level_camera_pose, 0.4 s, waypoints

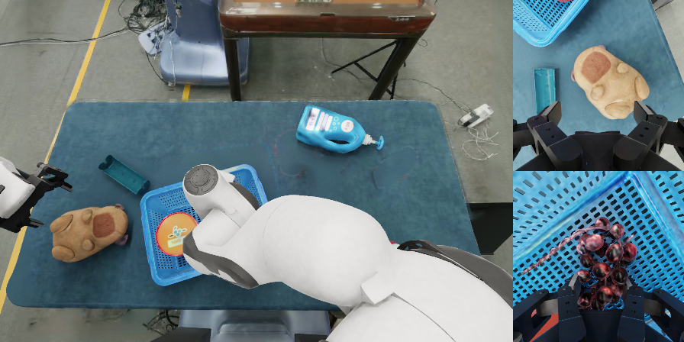R -126 825 186, -3 100 -2, 95 2 -32, 45. L -473 599 168, 0 100 0, -49 0 -87, 85. Camera 859, -2 92 39, 100 2 0
R469706296497600498595502468045 L382650292500600500451500413085

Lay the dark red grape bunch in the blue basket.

R468707297499600500595501468005
